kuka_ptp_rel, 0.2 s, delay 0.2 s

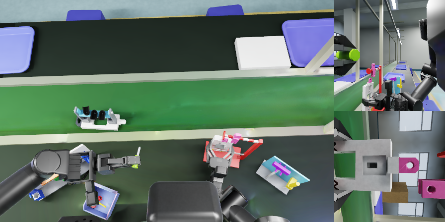R joints 10 -26 42 -84 -11 -33 -52, 395 -199 112, 98 -19 2, -19 -98 0, 80. L joints -43 94 -71 -126 -40 -41 34, 255 144 377, 12 -99 0, 0 0 -100, 15. Camera 76 23 1252, 38 2 -92, 1 -100 -2

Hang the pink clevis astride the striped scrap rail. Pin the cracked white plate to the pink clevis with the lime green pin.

R: PTP_REL {A1 0.25, A2 -0.55, A3 -0.21, A4 0.12, A5 -0.45, A6 -0.58, A7 0.35}
R: GRIP(38.6)
L: GRIP(0.0)
